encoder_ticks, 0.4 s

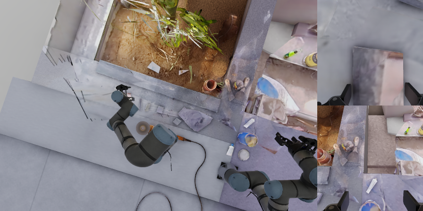R joints -71 -53 -111 -77 81 15, 379 -360 425, 50 1 -87, 2 -100 0, 87. L joints -26 -102 -128 -41 90 45, 312 643 18, 0 0 -100, 32 -95 0, 87. Camera 282 353 1422, 5 2 -100, 30 -95 0
1238,1441,783,1175,2973,2219,87,1754,892,594,1586,3074,2563,87

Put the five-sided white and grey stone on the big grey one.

1238,1441,783,1175,2973,2219,88,1754,873,587,1613,3074,2563,88
